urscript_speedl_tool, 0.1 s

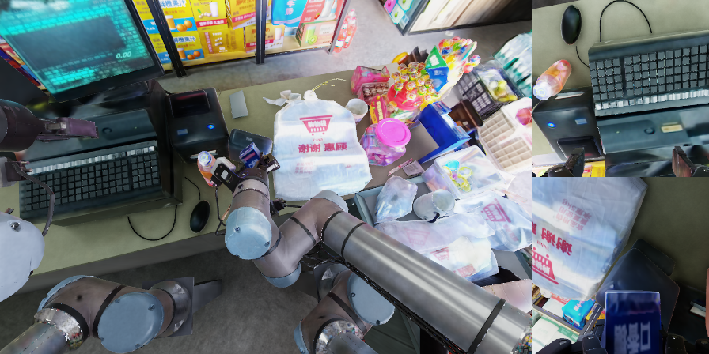R -12 571 285, 1 63 78, -86 40 -31, 50. L -376 399 253, -4 89 46, -100 0 -8, 88. Camera 812, 3 92 38, 100 -4 0

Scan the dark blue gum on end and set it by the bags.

speedl(in_tool([0.020, 0.038, 0.039, -0.08, 0.13, -0.16]), a=5) # right
rq_move(225) # right
speedl(in_tool([0.000, 0.000, 0.000, 0.00, 0.00, 0.00]), a=5) # left
rq_move(0) # left
